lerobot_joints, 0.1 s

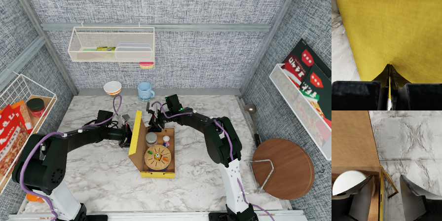R joints 27 131 97 -11 -52 -38, 433 53 80, 3 90 -43, 100 -3 -1, 43. L joints -11 103 56 -11 56 -33, 315 97 104, 15 -87 -47, -1 -47 88, 0. Camera -76 -17 806, 65 -2 -76, -2 -100 1
{"right_j1.pos": 27.3, "right_j2.pos": 130.9, "right_j3.pos": 96.6, "right_j4.pos": -10.8, "right_j5.pos": -52.2, "right_j6.pos": -37.6, "right_grip.pos": 51, "left_j1.pos": -10.5, "left_j2.pos": 102.8, "left_j3.pos": 55.7, "left_j4.pos": -10.6, "left_j5.pos": 56.3, "left_j6.pos": -32.9, "left_grip.pos": 0}

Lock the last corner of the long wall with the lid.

{"right_j1.pos": 27.3, "right_j2.pos": 130.9, "right_j3.pos": 96.8, "right_j4.pos": -10.2, "right_j5.pos": -51.4, "right_j6.pos": -37.0, "right_grip.pos": 51, "left_j1.pos": -10.5, "left_j2.pos": 102.8, "left_j3.pos": 55.7, "left_j4.pos": -10.6, "left_j5.pos": 56.3, "left_j6.pos": -32.9, "left_grip.pos": 0}
